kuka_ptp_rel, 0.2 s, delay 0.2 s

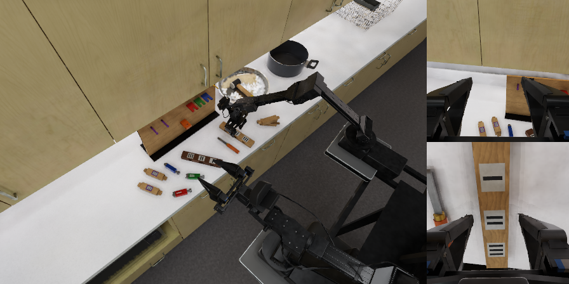R joints 22 58 -20 0 53 18, 482 -103 32, 0 0 -100, 5 -100 0, 61. L joints 4 -56 67 1 -16 0, 293 312 481, 100 6 7, 7 -100 -1, 65. Camera 85 525 1132, 35 -39 -86, -75 -67 0

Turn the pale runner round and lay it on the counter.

R: GRIP(60.2)
